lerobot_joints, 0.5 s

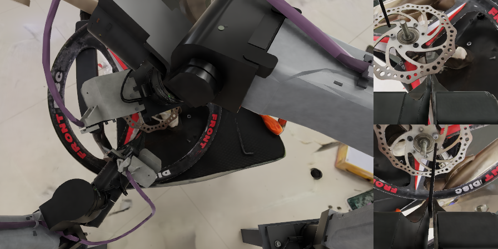R joints 55 103 101 -58 14 -59, 300 -1 703, 47 27 -84, 80 27 54, 3. L joints -58 95 9 83 -23 30, 251 67 583, 82 -57 -5, -51 -69 -51, 2. Camera 57 3 1044, 42 -8 -90, -9 -99 5
{"right_j1.pos": 55.3, "right_j2.pos": 102.7, "right_j3.pos": 100.7, "right_j4.pos": -57.6, "right_j5.pos": 13.8, "right_j6.pos": -58.6, "right_grip.pos": 3, "left_j1.pos": -57.8, "left_j2.pos": 94.9, "left_j3.pos": 8.7, "left_j4.pos": 83.4, "left_j5.pos": -23.2, "left_j6.pos": 29.8, "left_grip.pos": 2}

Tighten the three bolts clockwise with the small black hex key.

{"right_j1.pos": 53.8, "right_j2.pos": 102.7, "right_j3.pos": 99.8, "right_j4.pos": -56.6, "right_j5.pos": 11.7, "right_j6.pos": -78.5, "right_grip.pos": 0, "left_j1.pos": -57.8, "left_j2.pos": 94.9, "left_j3.pos": 8.7, "left_j4.pos": 83.4, "left_j5.pos": -23.2, "left_j6.pos": 29.8, "left_grip.pos": 2}
